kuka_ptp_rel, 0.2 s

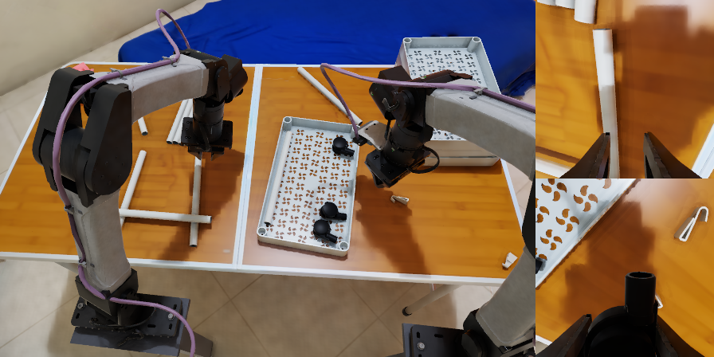R joints 25 105 76 -61 0 -16, 302 -168 95, 1 1 -100, 65 -76 0, 37. L joints -20 116 85 -66 -11 -29, 339 220 74, -4 22 -98, 14 -97 -22, 21. Camera -78 0 731, 49 10 -87, 11 -99 -5

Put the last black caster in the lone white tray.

R: PTP_REL {A1 0.40, A2 2.25, A3 2.81, A4 -0.53, A5 0.06, A6 -3.05}
R: GRIP(30.3)
L: PTP_REL {A1 3.62, A2 -1.47, A3 -1.67, A4 1.02, A5 0.11, A6 1.68}
L: GRIP(21.0)
